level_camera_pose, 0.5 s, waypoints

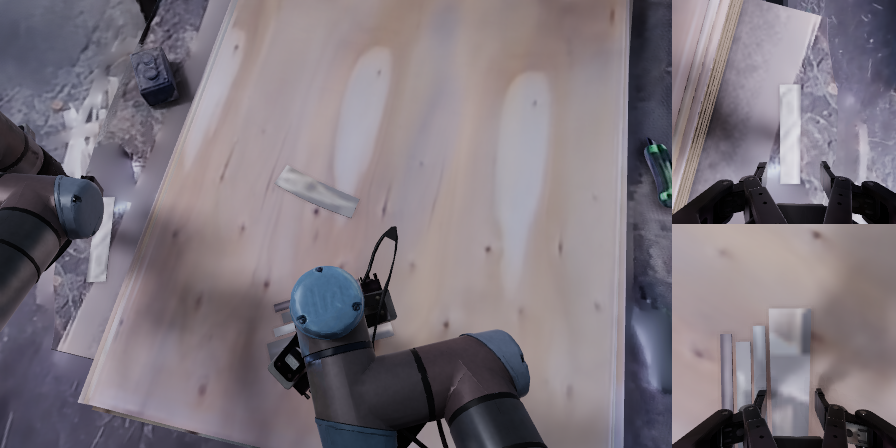R -10 795 95, -1 100 0, 27 0 -96, 55. L -470 808 330, 0 100 0, -100 0 -5, 61. Camera 907, 0 94 34, 100 0 0
R498699274499600500527500404055 L382702333500600500400500495061

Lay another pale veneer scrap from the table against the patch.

R522679267499600501527501404087 L383716327500600501400500495045
